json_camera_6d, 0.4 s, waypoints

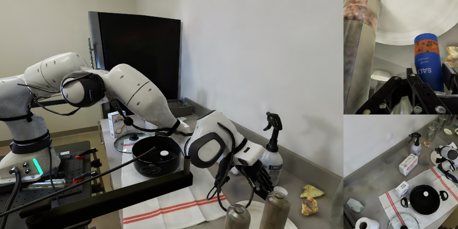R 328 261 550, 64 77 0, 40 -33 86, 38. Camera 564, 0 -93 -36
{"arm": {"position": [0.328, 0.261, 0.550], "rotation": [-0.656, 0.553, 0.514, 0.396, -0.327, 0.858], "gripper": 0.038}}

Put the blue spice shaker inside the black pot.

{"arm": {"position": [0.333, 0.259, 0.549], "rotation": [-0.651, 0.560, 0.513, 0.394, -0.329, 0.858], "gripper": 0.000}}
